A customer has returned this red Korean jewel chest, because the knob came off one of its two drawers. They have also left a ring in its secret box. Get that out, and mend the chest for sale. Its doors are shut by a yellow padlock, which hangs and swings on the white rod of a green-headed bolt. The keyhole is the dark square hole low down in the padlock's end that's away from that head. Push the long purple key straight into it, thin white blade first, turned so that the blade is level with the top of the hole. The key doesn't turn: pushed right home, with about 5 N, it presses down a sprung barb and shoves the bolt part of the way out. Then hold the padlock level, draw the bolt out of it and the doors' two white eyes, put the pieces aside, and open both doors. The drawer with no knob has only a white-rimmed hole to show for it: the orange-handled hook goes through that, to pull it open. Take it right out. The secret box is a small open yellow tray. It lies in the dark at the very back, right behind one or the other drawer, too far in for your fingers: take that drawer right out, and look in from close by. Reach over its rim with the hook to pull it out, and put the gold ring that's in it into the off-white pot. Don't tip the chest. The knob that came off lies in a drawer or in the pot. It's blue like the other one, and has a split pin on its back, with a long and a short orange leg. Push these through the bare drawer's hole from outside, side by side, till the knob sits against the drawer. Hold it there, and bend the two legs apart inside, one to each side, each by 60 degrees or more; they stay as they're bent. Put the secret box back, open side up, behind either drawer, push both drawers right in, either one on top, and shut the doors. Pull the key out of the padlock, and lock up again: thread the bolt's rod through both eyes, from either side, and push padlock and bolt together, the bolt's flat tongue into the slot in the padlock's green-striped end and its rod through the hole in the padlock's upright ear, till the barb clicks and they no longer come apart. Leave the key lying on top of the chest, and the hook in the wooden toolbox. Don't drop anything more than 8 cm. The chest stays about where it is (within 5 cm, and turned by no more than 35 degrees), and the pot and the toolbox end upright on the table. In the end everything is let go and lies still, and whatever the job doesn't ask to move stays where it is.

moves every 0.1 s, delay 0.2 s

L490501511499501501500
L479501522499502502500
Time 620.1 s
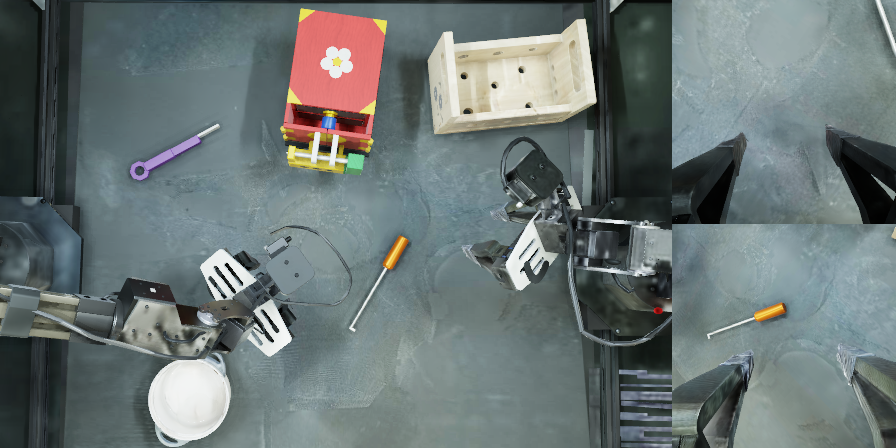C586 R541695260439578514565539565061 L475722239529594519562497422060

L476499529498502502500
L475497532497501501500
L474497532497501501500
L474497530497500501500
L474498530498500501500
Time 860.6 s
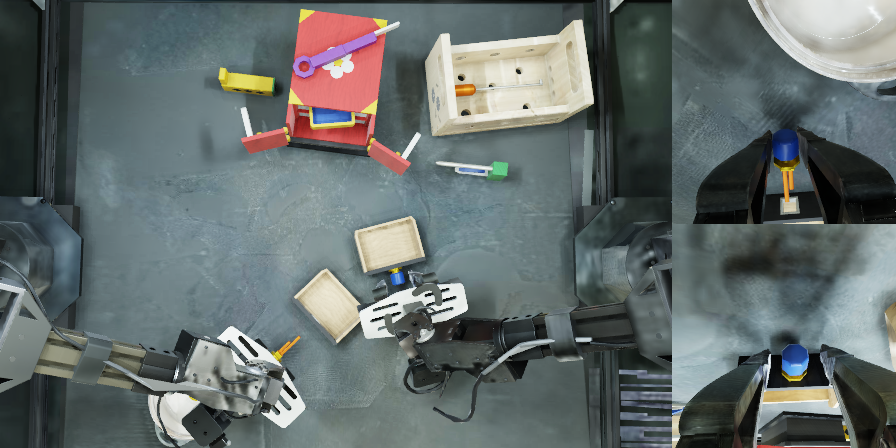C586 R526733241492595532403500475035 L472731217498600500431499572017

R500500500500500500465
R500500500500500500478
R500500500500500500482
R500500500500500500482
R500500500500500500482
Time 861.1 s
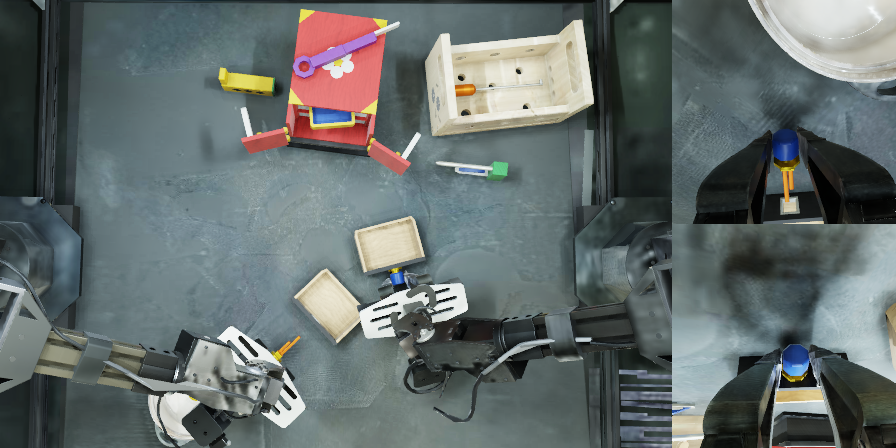C586 R526733241492595532403500475018 L472731217498600500431499572017

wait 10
R498487501500501500490
R496474503500502500490
R484468510500506500490
R471466514499508502490
R464473519499511502490
R462481520500512502490
R466487518500511501490
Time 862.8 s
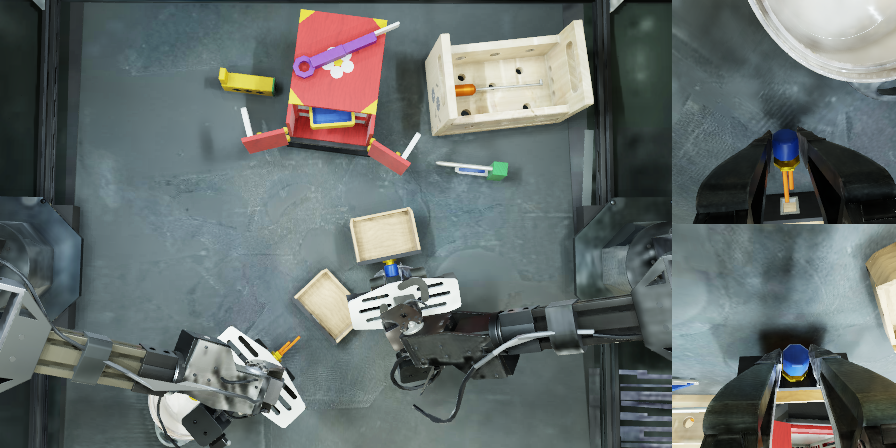C586 R521725245496594533402502483018 L472731217498600500431499572017

R465488518500511501490
R463487519500511502490
R465487518500510502490
R470488519500509502490
R475489517499507502490
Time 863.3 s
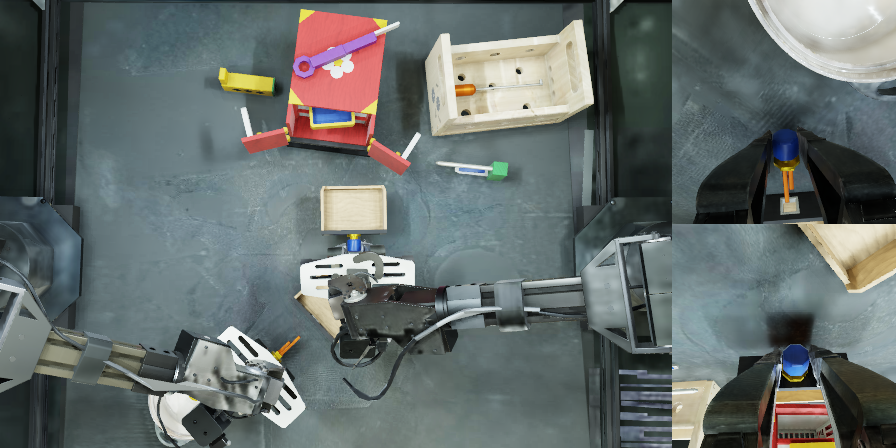C586 R507721253502594533400502501018 L472731217498600500431499572017

R478490515499506502490
R481490513500505502490
R486492511500503502490
R490493509
R492493509
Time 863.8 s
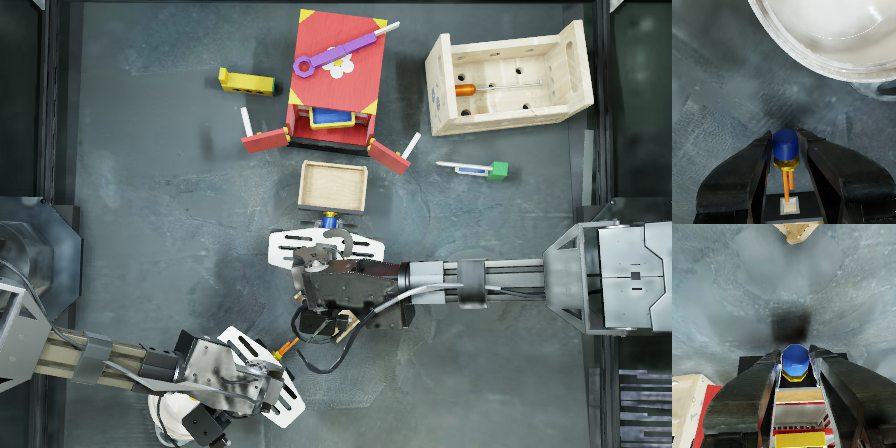C586 R499720260505594533401502512018 L472731217498600500431499572017

R493493508
R493492508500500502490
R493493508
R493493507
R493493504
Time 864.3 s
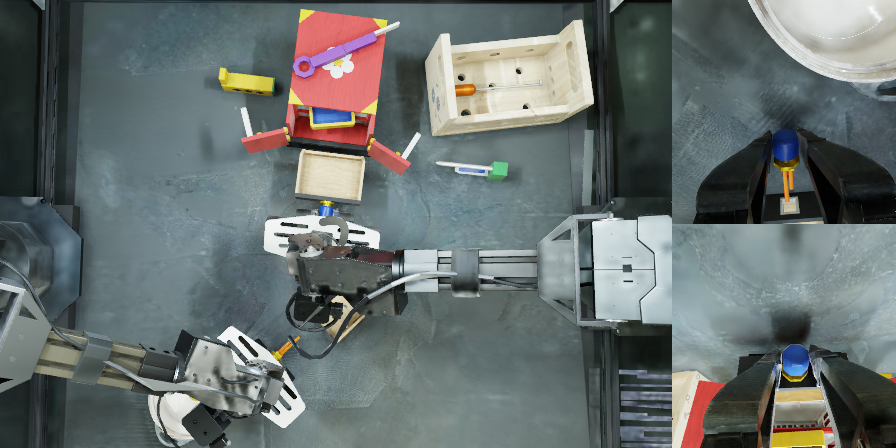C586 R498720264506594533401502513018 L472731217498600500431499572017

R494492502
R494492500
R494492500
R494492500
R494492500
R496493500
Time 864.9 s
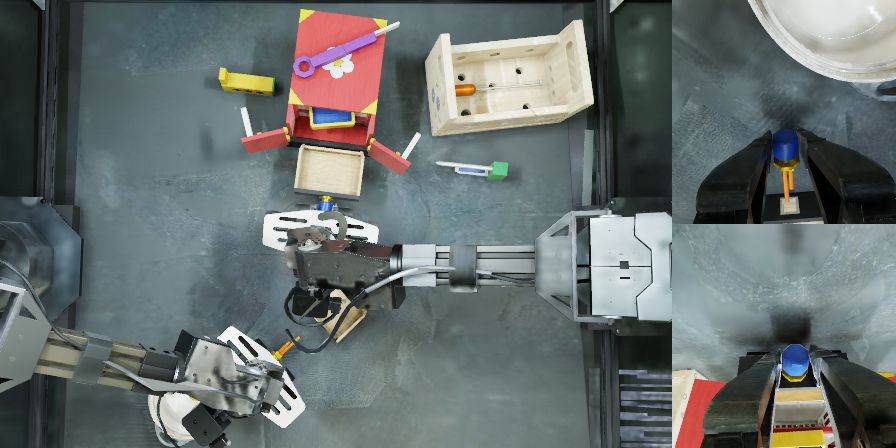C586 R497720265506594533401502513018 L472731217498600500431499572017

R497494500
R498496500
R498496500
R499497500
R500497500
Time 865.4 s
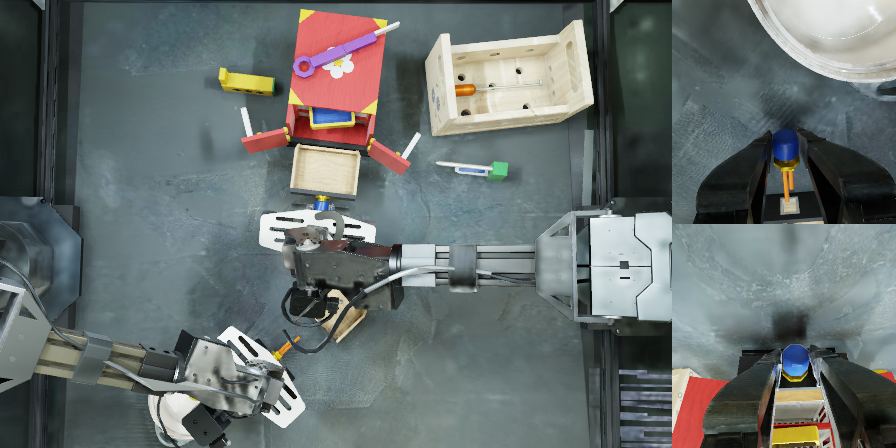C586 R496719265505594533401501512018 L472731217498600500431499572017

R500498500
R500497500
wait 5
R501500508
R502500516
R504500521
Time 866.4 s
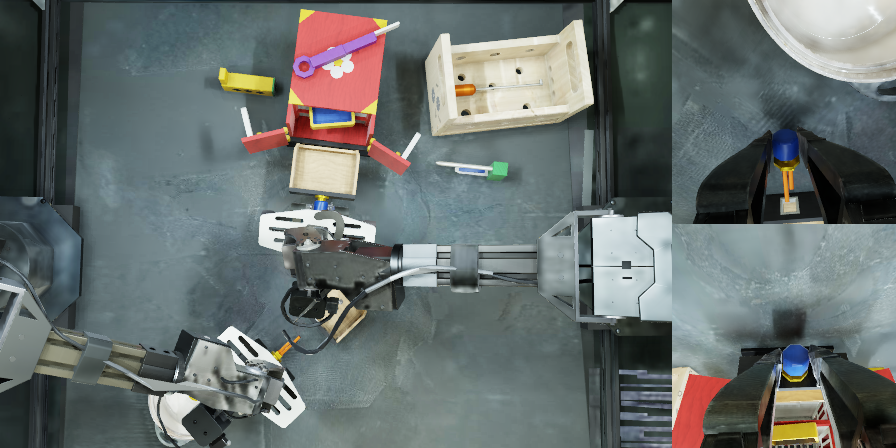C586 R496718265504594533401500512018 L472731217498600500431499572017

R505501523
R505502520
R505503519
R505503519
R505504519
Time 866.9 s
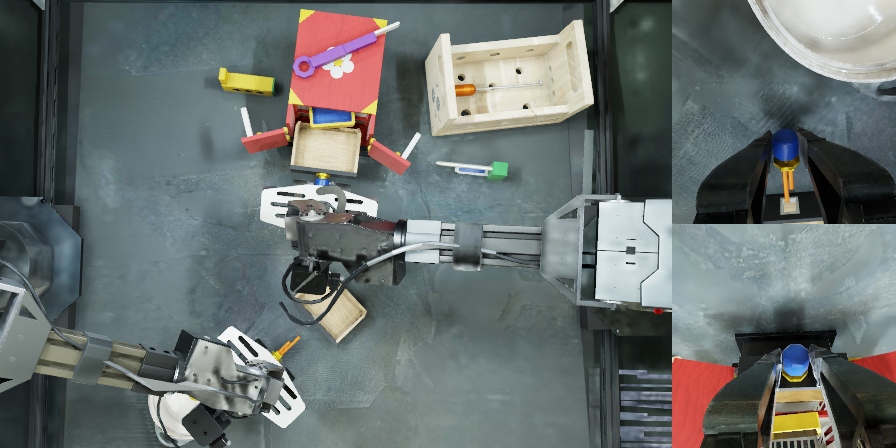C586 R496717273503594533401499513018 L472731217498600500431499572017

R506504520
R506503525
R507503529
R507502532
R507503528
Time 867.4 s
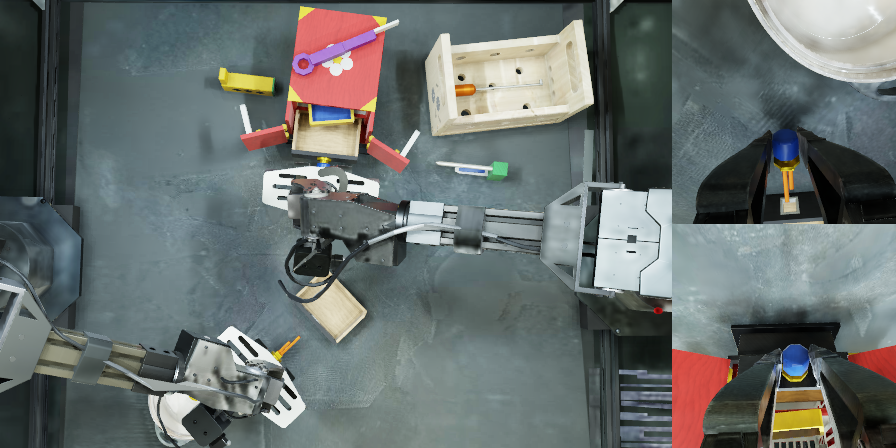C586 R497718279503595532401499511018 L472731217498600500431499572017

R507503524
R506503521
R505503519
R504503515
R503503512
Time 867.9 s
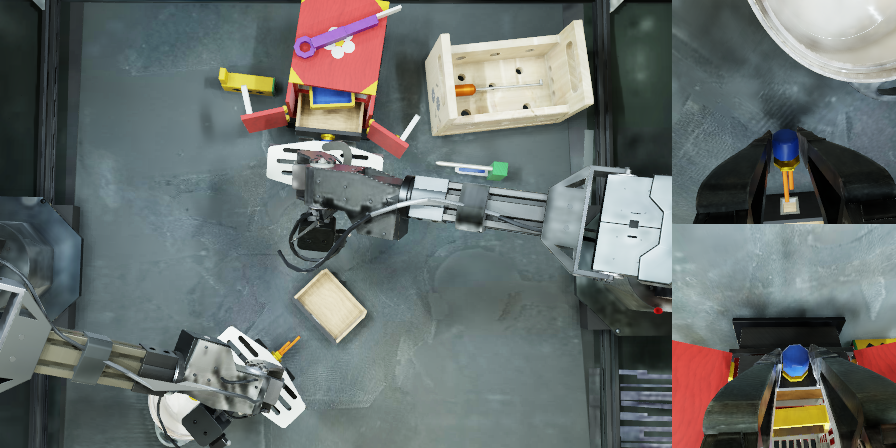C586 R498717288503595532401499512018 L472731217498600500431499572017

R503503513
R503503514
R502504512
R502504509
R502504508
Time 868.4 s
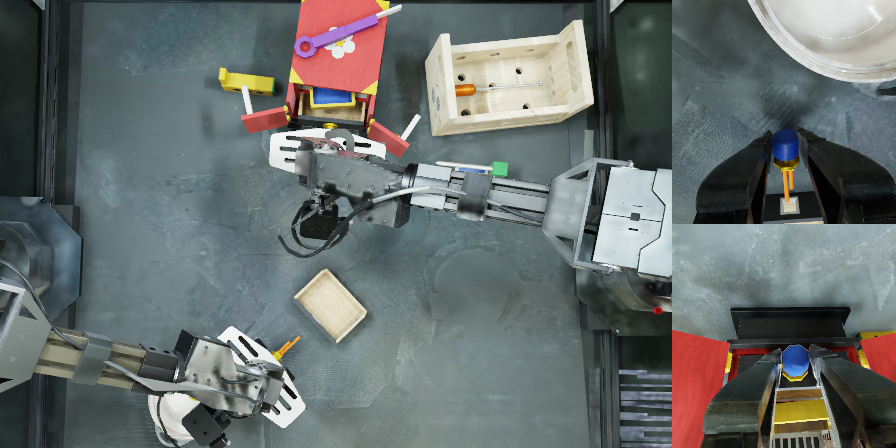C586 R499717291503595532401499512018 L472731217498600500431499572017

R502504508
R501504507
R501504507
R501503506
R501503504
R501503501
R501502499
